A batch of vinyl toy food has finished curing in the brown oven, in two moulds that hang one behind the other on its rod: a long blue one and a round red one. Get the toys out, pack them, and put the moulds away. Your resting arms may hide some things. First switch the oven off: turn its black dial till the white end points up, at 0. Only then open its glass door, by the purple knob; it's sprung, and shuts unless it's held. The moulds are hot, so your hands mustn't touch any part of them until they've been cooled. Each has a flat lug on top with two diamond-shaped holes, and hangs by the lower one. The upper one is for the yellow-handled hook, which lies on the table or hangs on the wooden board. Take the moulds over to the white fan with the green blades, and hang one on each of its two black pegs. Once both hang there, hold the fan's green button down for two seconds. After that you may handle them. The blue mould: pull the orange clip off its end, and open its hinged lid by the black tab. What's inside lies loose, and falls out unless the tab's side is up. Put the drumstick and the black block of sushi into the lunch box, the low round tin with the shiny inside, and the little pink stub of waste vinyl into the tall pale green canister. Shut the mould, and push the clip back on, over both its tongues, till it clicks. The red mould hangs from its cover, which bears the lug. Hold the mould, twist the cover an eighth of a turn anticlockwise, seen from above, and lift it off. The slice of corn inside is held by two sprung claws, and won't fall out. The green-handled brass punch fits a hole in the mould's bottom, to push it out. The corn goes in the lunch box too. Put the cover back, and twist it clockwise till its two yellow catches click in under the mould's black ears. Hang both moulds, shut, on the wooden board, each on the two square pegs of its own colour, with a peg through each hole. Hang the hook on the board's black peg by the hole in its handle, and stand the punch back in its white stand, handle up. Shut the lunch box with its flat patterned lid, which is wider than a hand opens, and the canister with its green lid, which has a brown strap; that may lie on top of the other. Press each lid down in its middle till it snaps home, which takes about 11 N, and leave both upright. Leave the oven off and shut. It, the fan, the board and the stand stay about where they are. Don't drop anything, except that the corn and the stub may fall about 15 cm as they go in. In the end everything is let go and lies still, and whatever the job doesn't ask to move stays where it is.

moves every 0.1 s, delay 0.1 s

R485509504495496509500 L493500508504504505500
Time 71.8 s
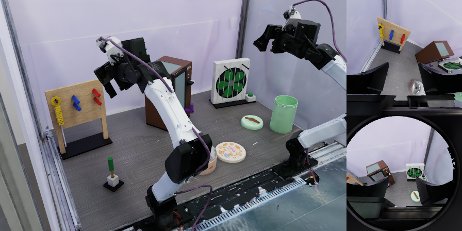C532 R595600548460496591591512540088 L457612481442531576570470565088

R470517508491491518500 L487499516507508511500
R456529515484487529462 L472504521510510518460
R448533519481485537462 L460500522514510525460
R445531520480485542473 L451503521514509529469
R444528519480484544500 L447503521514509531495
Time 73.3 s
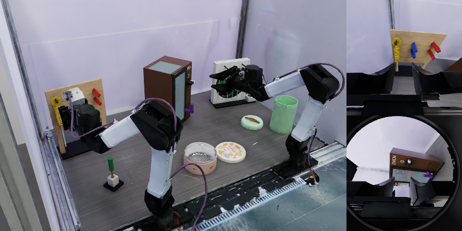C532 R547656573428504570514599510050 L406652495446487583584495554046

R480506514495497517500 L476504505503500510500
R486504511498499508500 L481500503501500507500
R491489506502500505500 L487490500501499506500
R493479504505500505500 L491484500502500507500
R494475503506500506500 L493482500502500507500
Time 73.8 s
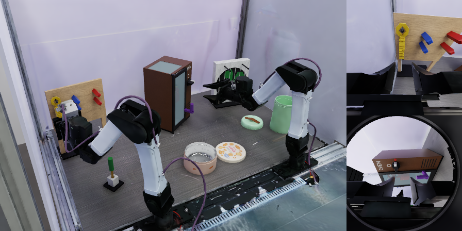C532 R542669577427507568505600495050 L399663498446488583584495554046

R494476503506500505500 L493481499502500507500
R495477503506500505500 L493482499502500507500
R495478503506500505500 L493482499502500507500
R495480502505500504500 L494485499501500506500
R497486501504500503500 L497491500500500504500
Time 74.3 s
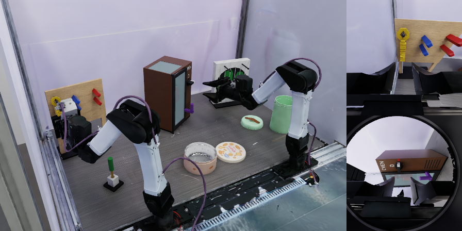C532 R541665578426503568502600498050 L398660498447484583584498554046

R498495500 L500497500
hold
R501502501
R501503501
R501503501
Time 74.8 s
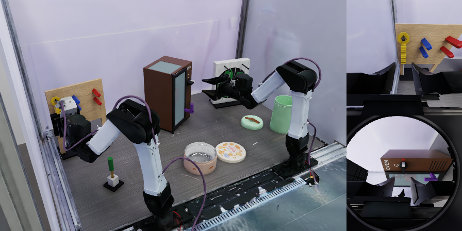C532 R540662578426499568499600501050 L397658498447483583585500553046

R501503500
R501503500
R501503500
R501502500
R501503500
R500502500
R501502500
R501503500
R500502500
R500502500
R500502500
R500502500
R498503505499502499500 L497501506500499498500
R496504510498504498500 L494500513499497496500
R488503515498504498500 L489494521499498497500
R480498518499503499500 L483486526499498498500
R475494517 L481485527500498500500
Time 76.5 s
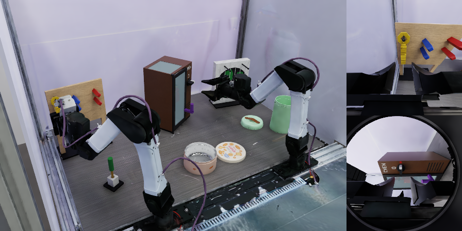C532 R539665581429502570501600498050 L396657500447484583584499554046

R475495514 L481492525
R478496511 L484503522499498498500
R481497509 L486507521
R483495508 L489507517500499499500
R484495507 L491506514
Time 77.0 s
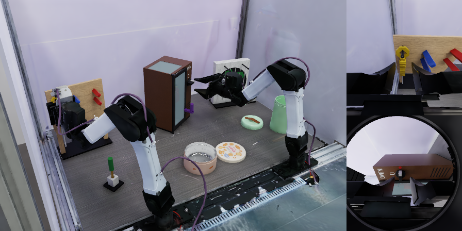C532 R532665586429502570501600498050 L392653508447484583584499554046

R486495505 L493502507500500501500
R489496504 L493497502501501503500
R491494500501497501500 L494495501501501503500
R493491498502496502500 L496496503501501503500
R494490497502496502500 L496497503501501503500
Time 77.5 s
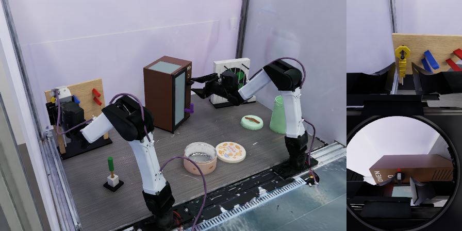C532 R528665588429503570502600498050 L390654510446485583584499554046

R495490497502496502500 L496497503
R495490498502497502500 L496497503
R496490499502498502500 L496496502501501503500
R496491499502498502500 L496496502
R496490499502498502500 L498496501
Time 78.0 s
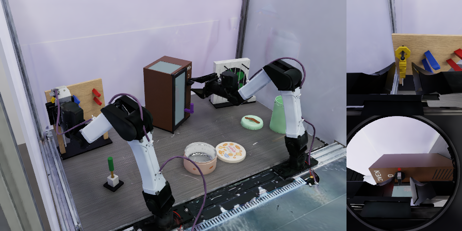C532 R527665587428503569502600498050 L390654510447484583585499553046

R496491499502498502500 L499496500
R498494499 L500497500
R499497499
hold
hold
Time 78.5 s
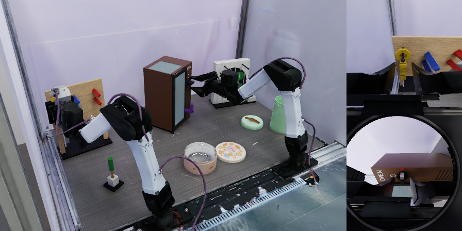C532 R526663587427501568500600499050 L389653511448482584585501553046

R500499500501500500460 L499501499500500499460
R500499501500500500460 L500501499500500499460
R500500501500500500461 L500501500500500499466
R500500500500500500488 L500501500500499499482
R501499500500501500491 L500501500500499499482
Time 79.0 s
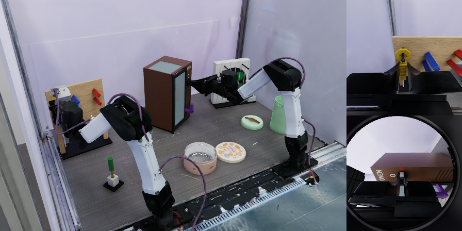C532 R526663587427501568500600500010 L389653510448482584585501553019

R501499500500501500491 L500501500500499499482
R500499500500500500491
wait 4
L502501499499500498490
L503502498
R501501498507500496491 L504499496
R501503497514500491491 L505497494500500499490
R501502496523500486491 L506497492
R501502496529500483491 L506496491
R501501495533499481491 L506496491
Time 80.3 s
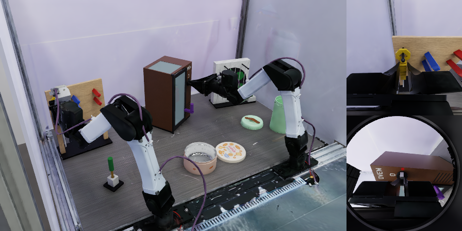C532 R526663587426498568508599511010 L389653510448483584585500553019

R501501495535499480491 L506496491
R501501495535500480491 L505496492
R501501494535500481491 L505496492
R501501494534499481491 L505496493
R501501494534499481491 L505496493
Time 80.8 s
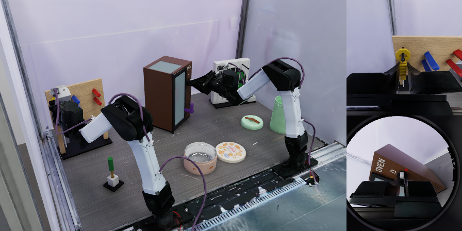C532 R526663587425490565529584546010 L390653510448483584585500553019

R501501494534499481491 L504496494
R501501494535499481491 L503496496
R501501493535499482491 L502497499
R501501494535500482491 L502498501
R501499494534500482491 L501498501
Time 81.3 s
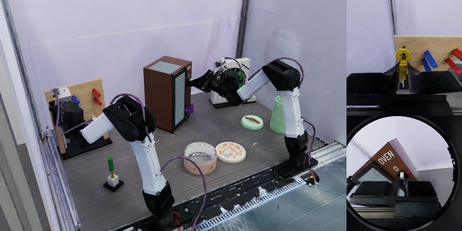C532 R526662586421485560544553572010 L390652508447484583584500553019

R501498495534500483491 L501498501
R501498495533500483491 L501498501
R501497496533501484491
R501497497526501488491
R502498497520501491491
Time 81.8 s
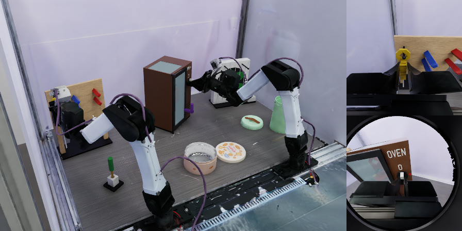C532 R526662586417482553551514585010 L391652508447484583585500553019

R502498497513500496491
R502498497508500498491
R502498497505499500491
R502498497504499501491
R502498497503499501491
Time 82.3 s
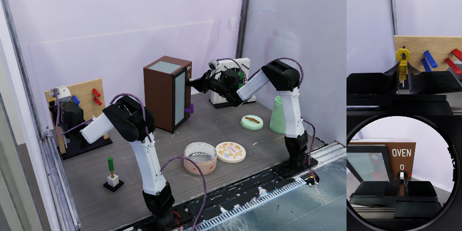C532 R525662586416482551552500586010 L391652508447484583585500553019

R502498497
R502498498
R502498498
R502498498
R502498498
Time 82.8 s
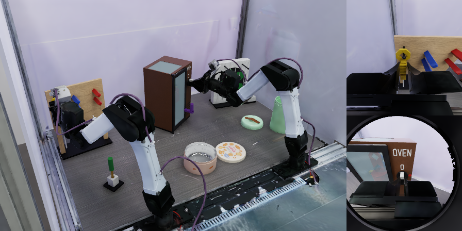C532 R525662586416481550552498586010 L391652508447484583585500553019

R502498498
R502498498 L500500501
R502498498
R502498498 L500500501499500499490
R502498498 L500500500
R502498498 L501499501
R502498498 L501498501500500499490
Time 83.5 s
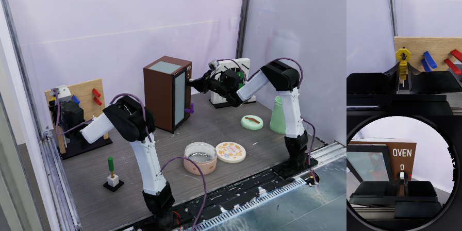C532 R525662586416481550552498586010 L391651508447483583585500553019

R502499498
R502498498
R502498498 L500502501
R502498499 L499502501
R502498498 L499502501
R502498498 L500502501
R502498498
R502499498
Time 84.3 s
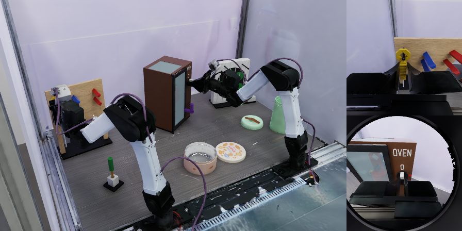C532 R525662586416481550552498586010 L391651507447483583585500553019

R502499498
R502498498
R502498498
R502498498
R502498498500500501536 L502505496499500500490
R502499498500500501536 L504511491
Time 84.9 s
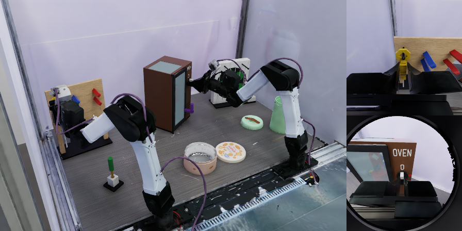C532 R525662586416481550552498586010 L391651508447483583585499553019

R502499499500500501531 L506509489
R501507500497500499500 L509505488
R501510501496500497500 L509498488500501501490
R500510501495500497500 L509497488
R508508498495500498500 L508499488500501501490
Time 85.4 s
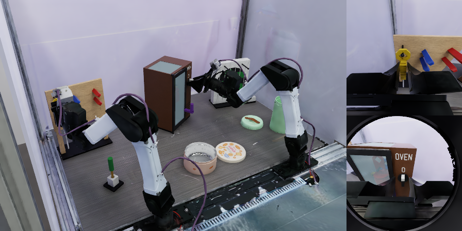C532 R526660585416476549551496586045 L393652506447484583584499554019

R516506494495500499500 L504501488
R525505486496500500500 L503502491
R529498480 L501502492
R524490484 L500503493
R517484490502500504500 L500504493
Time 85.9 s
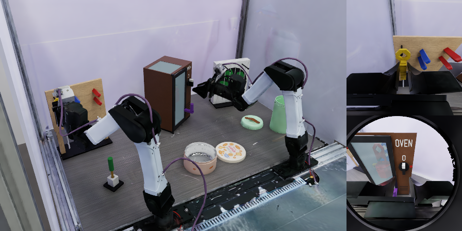C532 R532666580415483550551500586045 L395651504448483583585499553019

R508482498503500504500 L500503493
R505486501502500503500 L500504493
R503489501 L499502494
R502490500 L500499497
R502490500 L500497500
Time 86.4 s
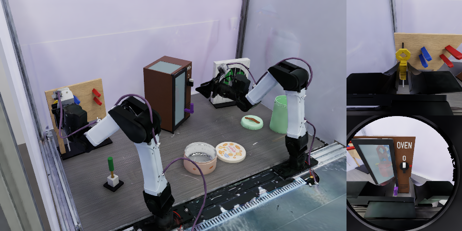C532 R535665578415482550550500586045 L395652502447484583585499553019

R502490500 L501497501
R502491501
R502493501
R501496501
hold
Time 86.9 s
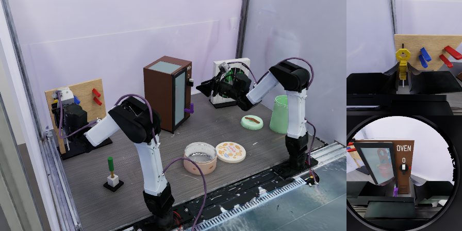C532 R536662579415480550551500586045 L395651502448483583585500553019

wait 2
L506503495
L512505490500502500490
L527505487500504502490
L538501487500505505490
L552497494501506508490
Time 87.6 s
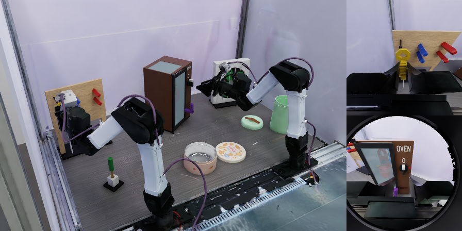C532 R536662579415480549551500586045 L400654500449484584586499552019

L560493503502507511490
R497511499489503496500 L565494511502508512490
R495523498477506491500 L568498517501509511490
R500530489464508486500 L567502517500508511490
R505534481455510483500 L564503515500506510490
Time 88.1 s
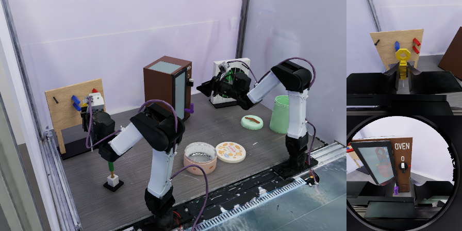C532 R536664578416487553553506585045 L426652501462478590591506540019

R510527474452510483500 L562504514500505510490
R513524470452511483500 L561505514499504510490
R514523468452510483500 L559504514499504510490
R514524465452509483500 L558504515499503510490
R513527462451507483500 L558505516499503510490
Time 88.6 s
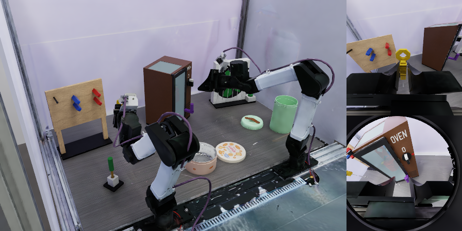C532 R537662569421523557561537570045 L456651507481471594595517525019

R513529460451505483500 L558507516499502510490
R515525460451505484500 L558505519499503510490
R516521461451506485500 L557501521500503510490
R514521461451506484500 L559495522502503510490
R513522461451506484500 L561493523503503510490
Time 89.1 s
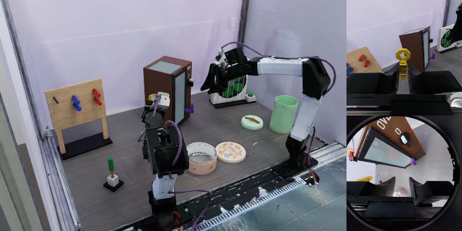C532 R540660559428555543570558542045 L486650513500467595596527510019

R513523459450505483500 L564494524503504510490
R514520459450505483500 L565490524504505510490
R514517460451505484500 L567489524504506510490
R513514459451505484500 L570491524504507510490
R513515461453505485500 L571495524503507511490
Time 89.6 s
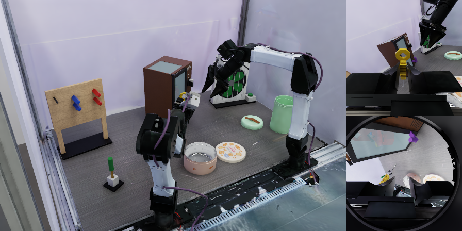C532 R541660549437577514578562507045 L516651519519467593593537494019

R512514464455504485500 L572500524502508511490
R509517476467503488500 L561505520500508510490
R504518487478502491500 L551509516499508509490
R503515492486501494500 L531509511499505506490
R502510494491500495500 L521510509499503505490
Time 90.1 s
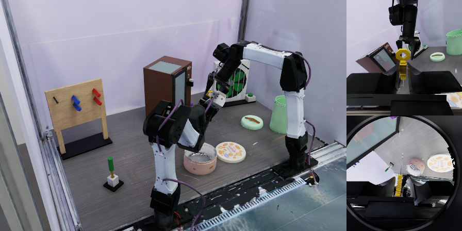C532 R543663543445583488583553482045 L541652524536469588587546480019

R503509495492500496500 L513509508499502504490
R503509495493500495500 L510505507499501503490
R502509495493499496500 L508502507
R503509495493499495500 L508501507
R502509496494499496500 L508501507
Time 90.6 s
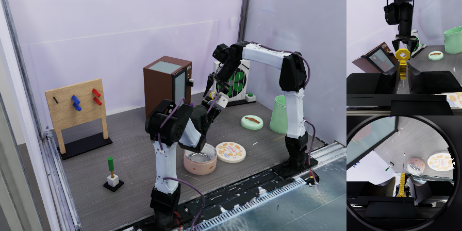C532 R543663543446583486584551480045 L543654525537471588586546479019

R502506496496500497500 L508501507
R502502497 L508503506
R501499498 L506506503
L503506501
L501503500
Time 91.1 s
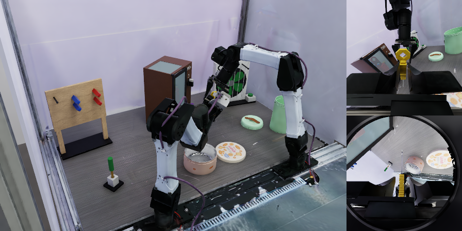C532 R543665542449584482585547478045 L545654526538471588585548479019

hold
hold
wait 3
R497503496
R495508491503500500500
R491511487
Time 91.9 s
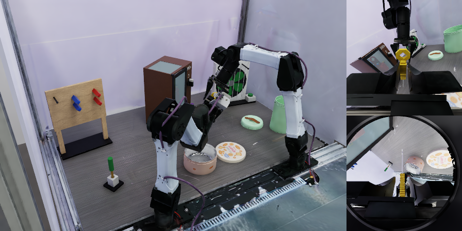C532 R543666542449584482585547477045 L545654526539472588585548478019

R488511483503500501500
R486507483504500502500
R487507484503501502500
R491505487503501501500
R493503488503501501500
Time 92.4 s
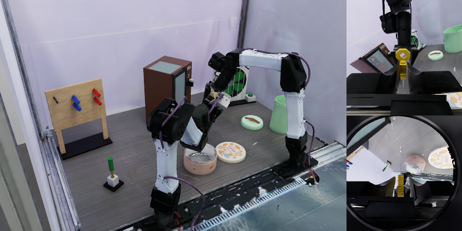C532 R540670535449584481585547478045 L545654526539472588585548478019

R494502489503501500500
R496502488
R497501490
R499502491502499500500
R498499499502500501500
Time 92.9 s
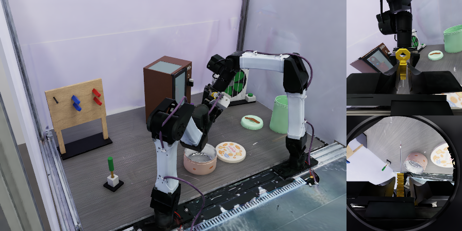C532 R538670529449584481585547478045 L545654526539472588585548478019

R497497505501501501500
R497497505
R498497505
R497497503
R497497503
R497497503
R497497503
R497497503
R498499502
R499501501
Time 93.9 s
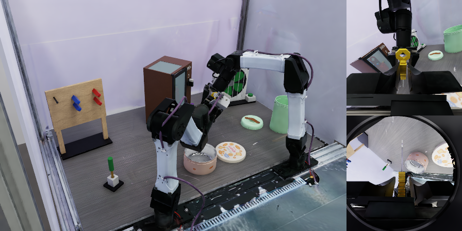C532 R538669529448583482585548478045 L545654526539472588585548478019

R500503501
R500503501
R500503501
R500503500
R500503500
R500502500
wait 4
R500501500500500500460
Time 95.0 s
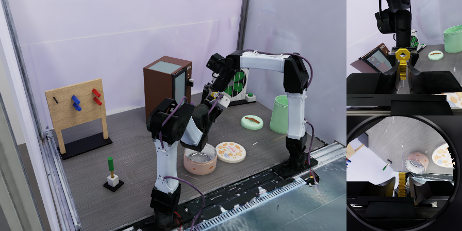C532 R537669530448583482585549478045 L545654526539472588585548478019

R500501500500500500460
R500501500500500500468
R500501501500500500482
R500501501500500500482
R500501500500500500482
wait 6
L500500500500500500528
L500500500500500500528
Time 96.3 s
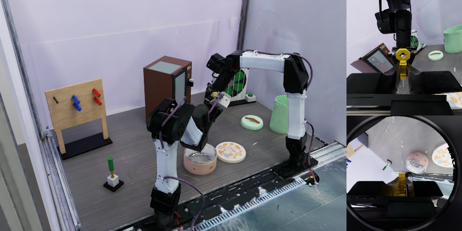C532 R537669530448583482585548478019 L545654526539472588585548478019

L500500500500500500526
L500502501
L501504501
L501504501
L501504501
L500504501
L501504501
L496508492
L491511482499499501500
L485515471498498498500
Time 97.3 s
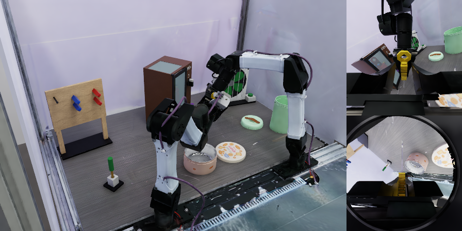C532 R537670530448583482585548478019 L545654526538471588585548479045

L480514463497496495500
L477514466495492487500
L473520473491487480500
R509495506508497499490 L476527486486484472500
R518491513517494497490 L479534496483482468500
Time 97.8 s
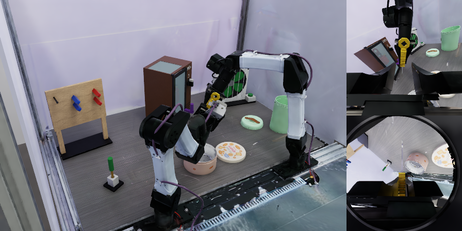C532 R537670530448584482585548478019 L540659514533473591589540480045

R530484524529490495490 L480538510481481470500
R539475533538488494490 L479548521478480475500
R542466540544487495490 L480549538476481482500
R541463543546487496490 L485545550475483487500
R538464544546487496490 L482542561475483491500
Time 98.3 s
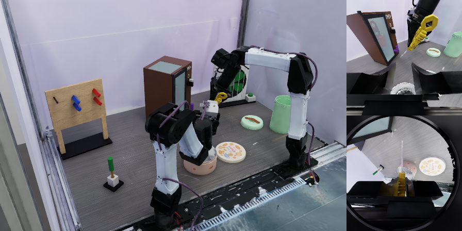C532 R547667537454589502589546503019 L536670519509487599599509492045

R534466545546487496490 L480545564473483494500
R530469547547488497490 L480547562473484495500
R527471547547488498490 L479547559474484495500
R524472547548488499490 L484542548478487497500
R520469549549488501490 L490537538482489498500
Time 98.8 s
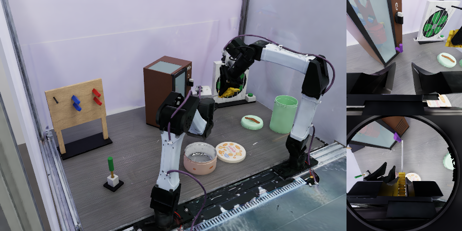C532 R558659549453581535586534537019 L532677546492508599600498508045

R517469548550488502490 L494529522487493500500
R516467547550488502490 L496520513492495501500
R514467542546490503490 L493515505495496502500
R512465538543491504490 L492511503497496501500
R511471529530496503490 L492510502497496501500
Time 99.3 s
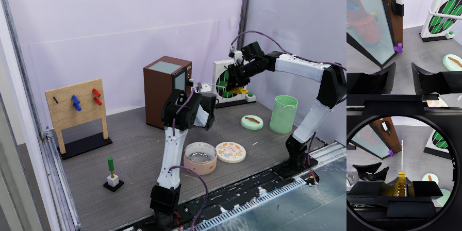C532 R567658560445559559578511561019 L533683554488518598599498512045

R510477519519500503490 L492509502497496501500
R505478513512501503490 L492509502497496501500
R502482509509501503490 L492509502497496501500
R501484508507501503490 L492509501497496501500
R500484507507501503490 L493507500498497501500
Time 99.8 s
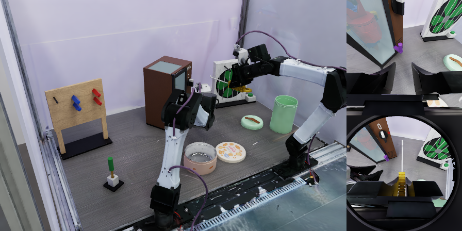C532 R571656564444550566577502564019 L533684554487519597599499513045

R500484507507501503490 L495503500
R500484507507501503490
R500485506506501503490
R500489504504501502490
R500493503
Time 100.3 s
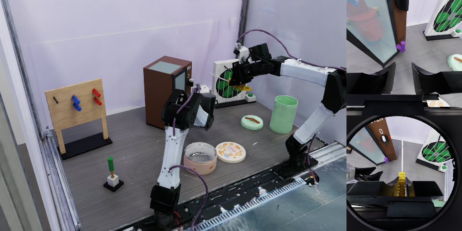C532 R570653565443546568576501564019 L531685554484521597599500516045

R501497502
R501499501
R501499501
hold
hold
hold
